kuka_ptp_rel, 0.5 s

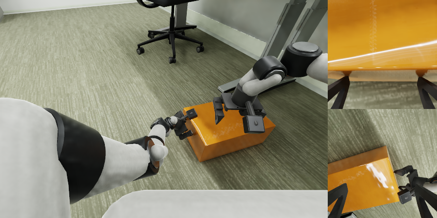R joints -43 67 -41 -123 -25 -50 -82, 405 -165 385, 1 2 -100, 1 100 2, 89. L joints -14 -23 14 -42 -69 -12 -45, 601 -79 111, 33 -65 -68, -94 -30 -17, 89. Torso joints 58. Base. Camera 63 59 776, 71 -1 -70, 0 -100 2

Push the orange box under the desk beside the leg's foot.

R: GRIP(89.3)
L: PTP_REL {A1 0.01, A2 -0.02, A3 0.05, A4 -0.01, A5 -0.04, A6 0.00, A7 -0.01}
SET_base({forward 3.4, left -23.8, turn_left 0.42})
